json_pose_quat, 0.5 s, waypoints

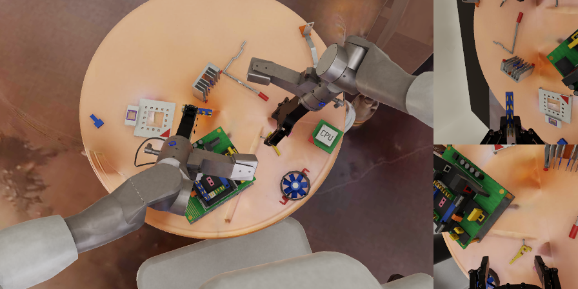R 380 -183 104, -7 47 -88, 78 -53 -35, 67. L 436 -18 211, 62 -33 -71, -58 41 -70, 10. Camera 113 32 1304, 22 -7 -97, -30 -95 0
{"right": {"position": [0.380, -0.183, 0.104], "rotation": [0.235, -0.871, -0.426, -0.073], "gripper": 0.067}, "left": {"position": [0.436, -0.018, 0.211], "rotation": [0.211, -0.439, 0.813, -0.318], "gripper": 0.010}}

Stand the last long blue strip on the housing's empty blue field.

{"right": {"position": [0.330, -0.178, 0.092], "rotation": [0.252, -0.842, -0.471, -0.070], "gripper": 0.069}, "left": {"position": [0.378, -0.029, 0.222], "rotation": [0.029, -0.277, 0.946, -0.164], "gripper": 0.000}}
